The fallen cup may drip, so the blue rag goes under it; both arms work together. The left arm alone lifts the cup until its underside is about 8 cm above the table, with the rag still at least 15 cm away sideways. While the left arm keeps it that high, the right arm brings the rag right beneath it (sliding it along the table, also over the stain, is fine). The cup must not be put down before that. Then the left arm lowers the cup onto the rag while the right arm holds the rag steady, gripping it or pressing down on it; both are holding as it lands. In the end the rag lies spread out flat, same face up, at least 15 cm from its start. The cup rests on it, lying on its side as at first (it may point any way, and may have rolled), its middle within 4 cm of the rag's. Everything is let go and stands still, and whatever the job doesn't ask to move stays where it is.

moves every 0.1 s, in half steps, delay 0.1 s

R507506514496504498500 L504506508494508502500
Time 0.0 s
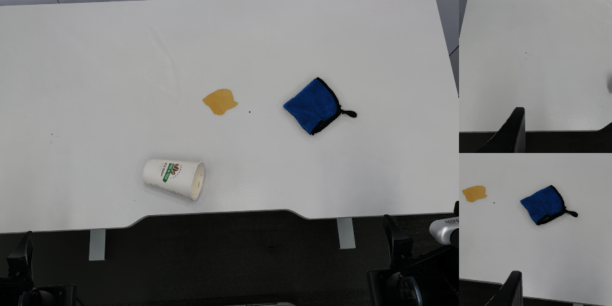C572 R569643276486563576598498520100 L419640267494564576600502506100

R517512529494510494500 L507514516486514505500
R531526556489518487492 L513528531473528511500
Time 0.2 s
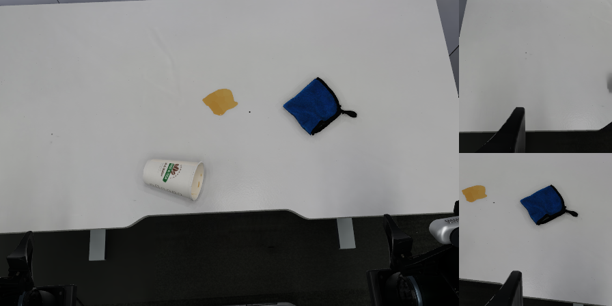C572 R570643277486564576598498519100 L419641267494565576600503505100

R546536576487524481492 L518540545465540514500
R562550593485526473487 L531550556459556516500
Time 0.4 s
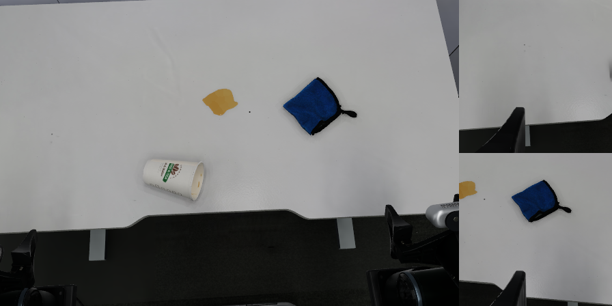C572 R572646281492567573599496515094 L420643269497571570600507498100

R571560603486524467490 L541556562457566518500
R567572607486512465485 L549560564459572516500
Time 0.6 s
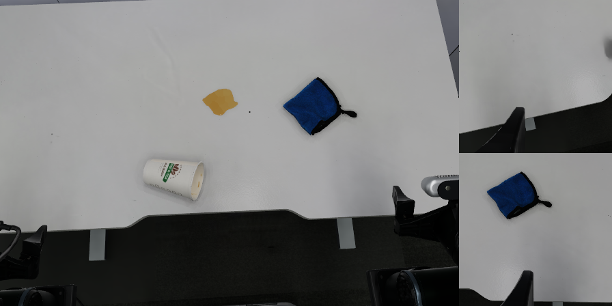C572 R577651288503572570599489508085 L422647274503580561598511481100

R561578607486502465489 L553562565461574516500
R539588606487488475483 L559566567463578514500
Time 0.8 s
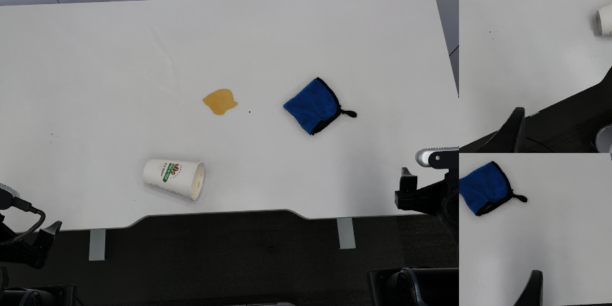C572 R582657297513575565598480504075 L426652279510587548591512460100

R519594607491478486487 L563566569467578512500
R491598606494468502483 L571568575473582511500
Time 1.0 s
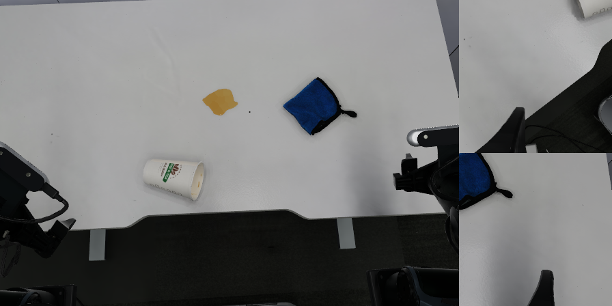C572 R586665305516577561596473508063 L430659283514593534579510440100

R473600603495464514488 L574572578478582507500
R459598600499462528483 L584580578482584505500
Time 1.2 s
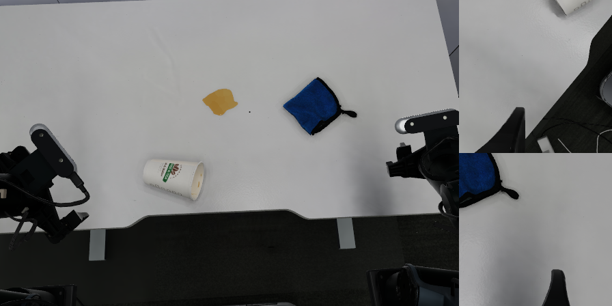C572 R585674313511580559595474518052 L436665289518596522563506422100

R449596602502462540488 L590586578486586503500
R445594602506464548483 L601594575490584502500
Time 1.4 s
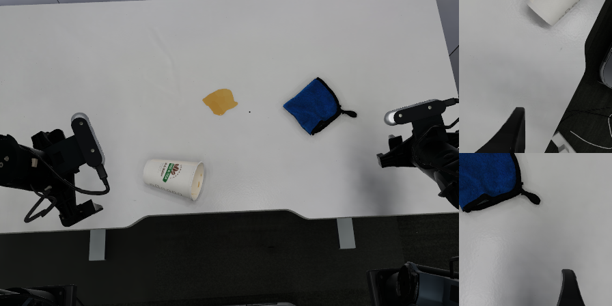C572 R582683321499582558594482528040 L442672295519598510542501409100

R449594602507468554488 L605594573494584500500
R464586590508474552486 L599584561498574498500
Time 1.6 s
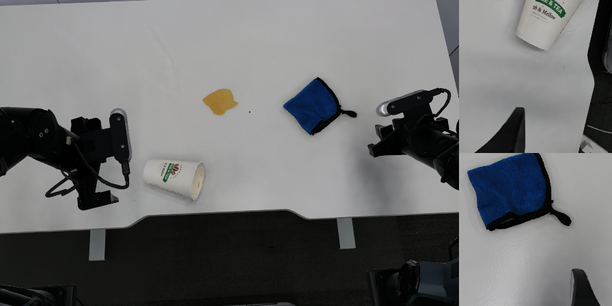C572 R579690327486581557593491535031 L448678300520598504524499403100

R474578577508476548491 L594574548500566496500
R485560553506482536493 L573554533500548494500
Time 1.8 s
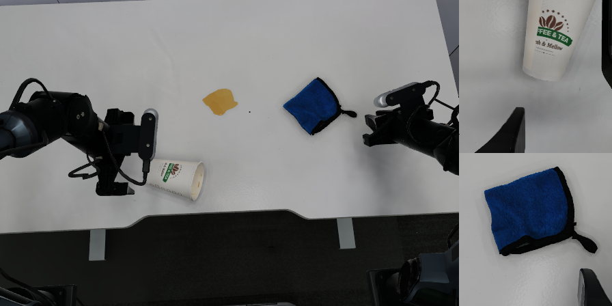C572 R575698336470576557591504542021 L456685306520598498502497400100

R492544536507486528500 L557540523500536496500
R495524518503492516500 L536522510500520496500
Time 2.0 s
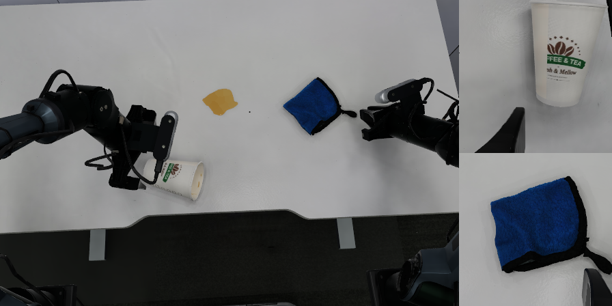C572 R574705342457570556587515548015 L463691309521598495483498401100

R498510508502496508500 L520512503498510498500
R498504502 L512508499
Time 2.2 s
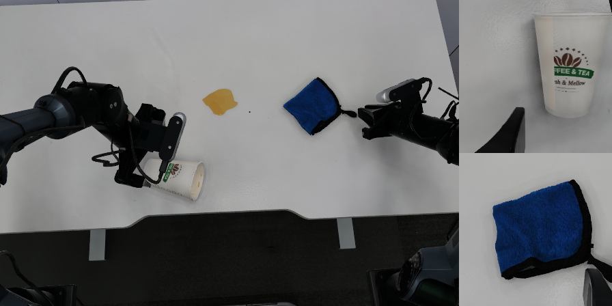C572 R574707343453568556585518550015 L466692311521598494478499403100

L510506496
L508506496
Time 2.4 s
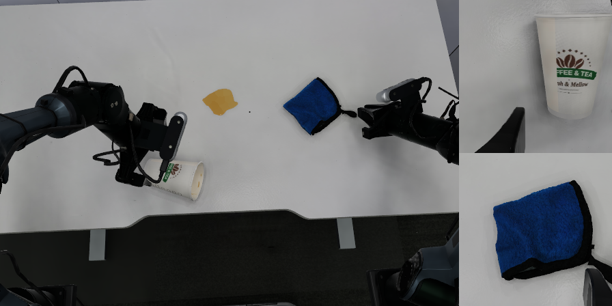C572 R574707343453568556585518550015 L466693311521598494477499403100

L508506494
L506504496
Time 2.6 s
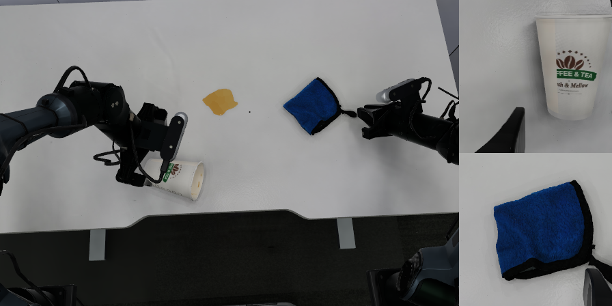C572 R573707343452568556585518550015 L466693311521597494477499403100

L504502498
hold
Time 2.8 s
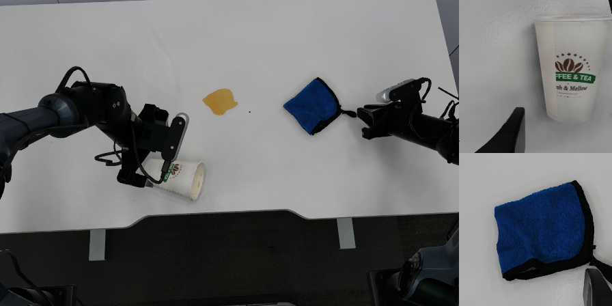C572 R573707344452568556584519550015 L467693311522597493477498403100

hold
hold
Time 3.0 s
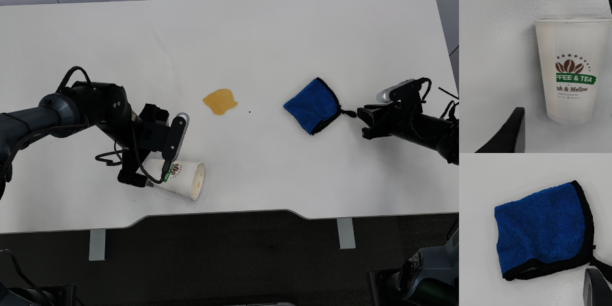C572 R573707344452567556584519550015 L467693311522597493477498403100

hold
R496506510 L502522500502500504500
R491510522 L502544498502500506500
R482518535 L504574496504500510500
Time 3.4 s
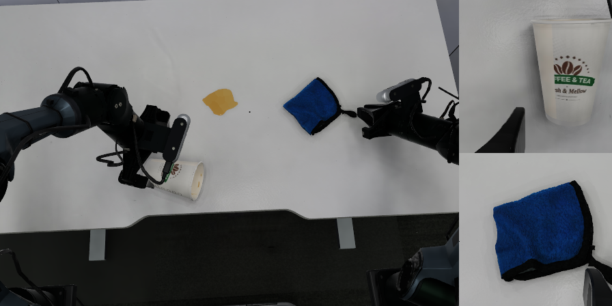C572 R574708344452567556584519550015 L467695310521597493476498403100

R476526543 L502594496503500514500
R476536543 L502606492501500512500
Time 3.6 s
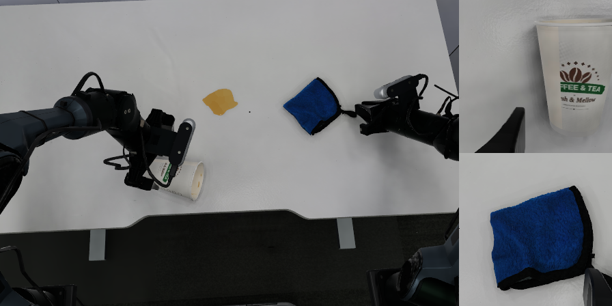C572 R572709347451567556584519551015 L469701311519598494476498403100

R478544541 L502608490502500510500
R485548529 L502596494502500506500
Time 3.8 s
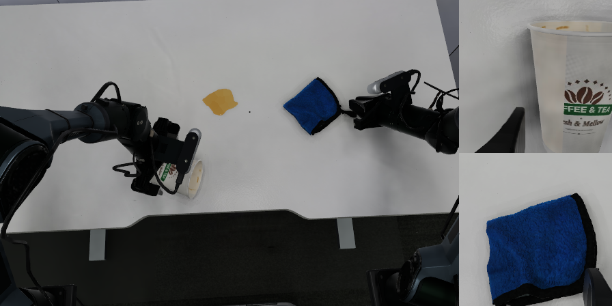C572 R571711350450566556584519551015 L469708310516598494476498403100

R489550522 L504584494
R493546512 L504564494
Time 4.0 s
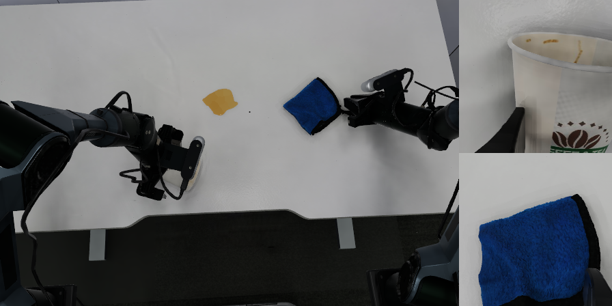C572 R569716353451567556584520550015 L470718311515599496476500403100

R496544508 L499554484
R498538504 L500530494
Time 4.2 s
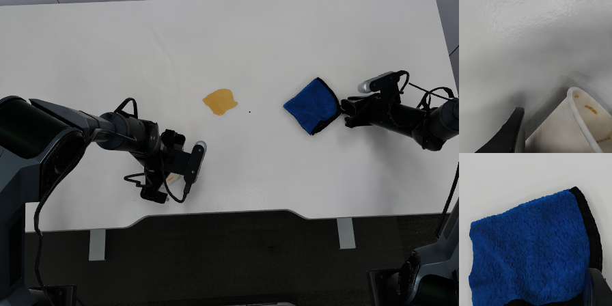C572 R569720354451567556584521549015 L470724309514599495476498403100

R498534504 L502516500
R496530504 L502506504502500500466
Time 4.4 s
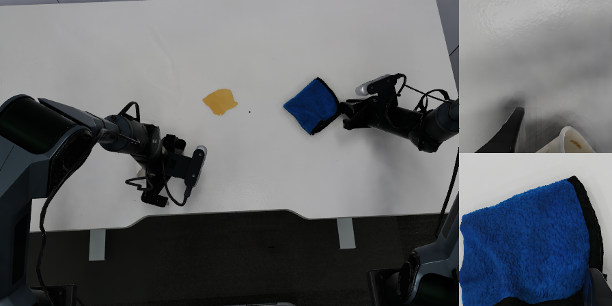C572 R569724354451568555585520549015 L470726308513599494476497403100

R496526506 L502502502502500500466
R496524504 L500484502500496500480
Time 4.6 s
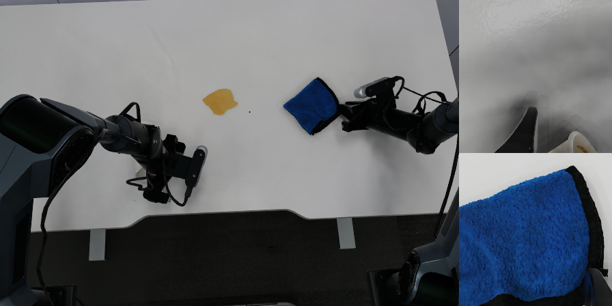C572 R569726354452568555585520549015 L470727309514599494476498403085

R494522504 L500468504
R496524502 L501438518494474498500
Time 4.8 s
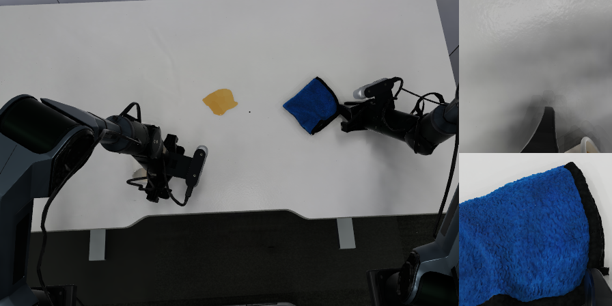C572 R569727355451567556584520549015 L470726309514599495477498403066

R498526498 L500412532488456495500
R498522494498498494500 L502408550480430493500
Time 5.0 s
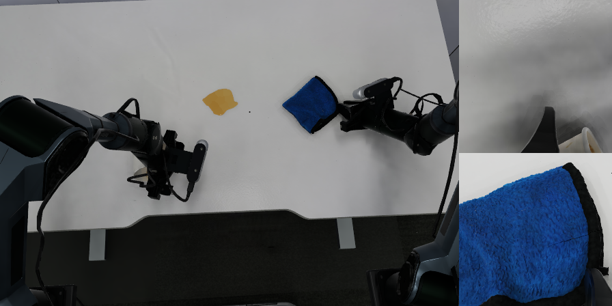C572 R568728356450565557584520550015 L471722311515599495483497401066

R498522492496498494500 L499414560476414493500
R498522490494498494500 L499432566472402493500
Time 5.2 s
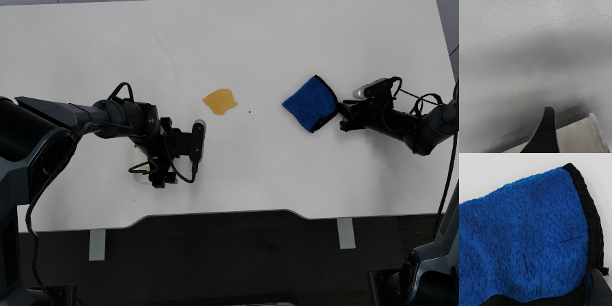C572 R568728356450565558584520551015 L472715316518598493502493400066

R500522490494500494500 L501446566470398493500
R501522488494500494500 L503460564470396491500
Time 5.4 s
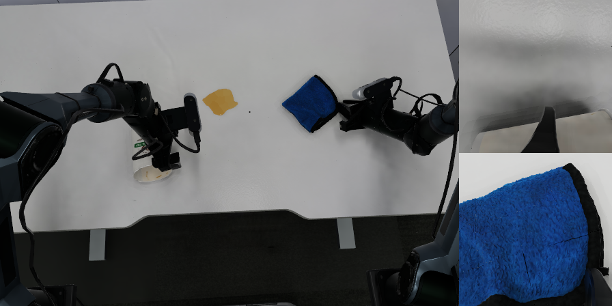C572 R568728356450564558584519551015 L472710322522597493529486405066

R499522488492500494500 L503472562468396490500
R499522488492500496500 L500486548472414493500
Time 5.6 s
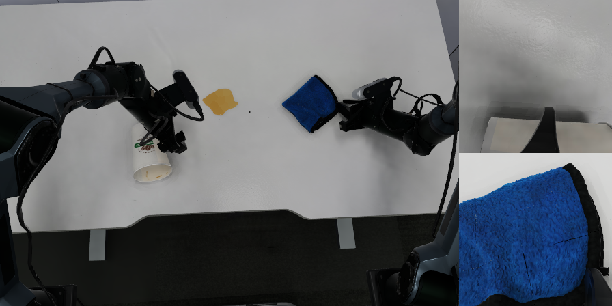C572 R568728356450564558584519551015 L473707327526596494548481414066

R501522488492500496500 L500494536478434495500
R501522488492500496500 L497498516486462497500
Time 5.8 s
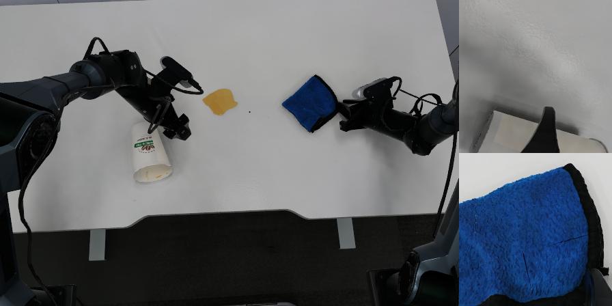C572 R568728356450564558584519551015 L473706334531595495572473436066

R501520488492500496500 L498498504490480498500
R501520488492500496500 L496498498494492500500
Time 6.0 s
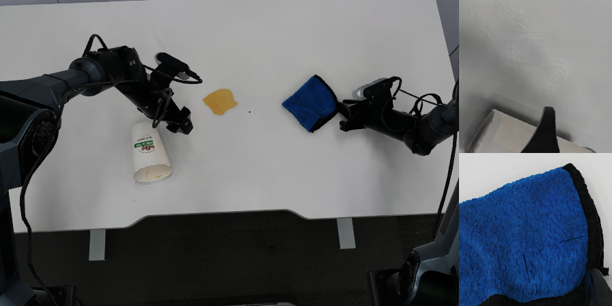C572 R568728356450564558584519551015 L473706335532595495577471444066

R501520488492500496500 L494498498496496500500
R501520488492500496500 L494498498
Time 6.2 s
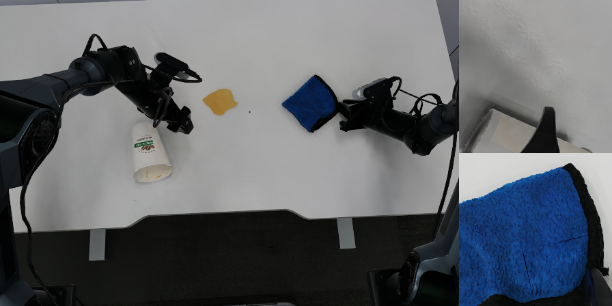C572 R568728356450564558584519551015 L473706335533594495578470445066

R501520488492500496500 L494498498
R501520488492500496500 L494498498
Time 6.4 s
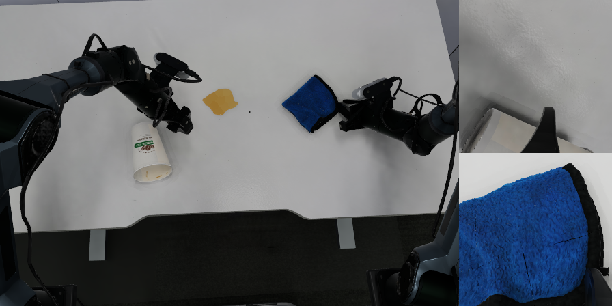C572 R568728356450564558584519551015 L473706335533594494578470445066

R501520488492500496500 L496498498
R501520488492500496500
